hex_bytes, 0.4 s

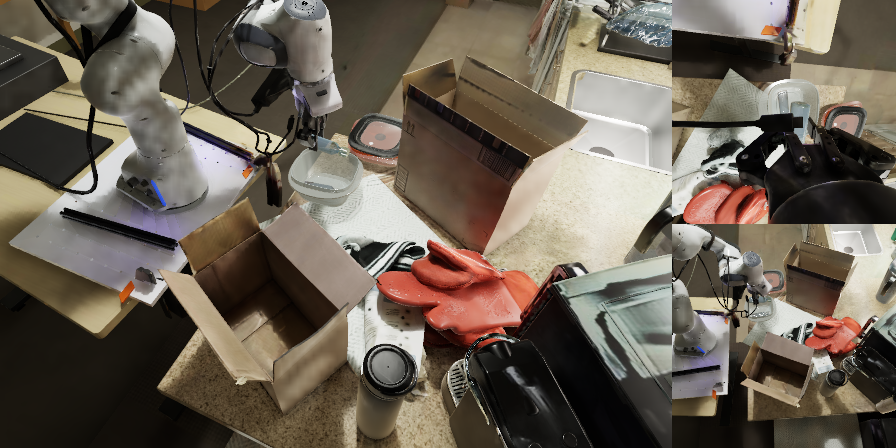R -47 655 797, 0 98 19, 37 -18 91, 31. Camera 845, 0 77 64, 100 0 0

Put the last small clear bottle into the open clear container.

81B8D98FD805803802FF9
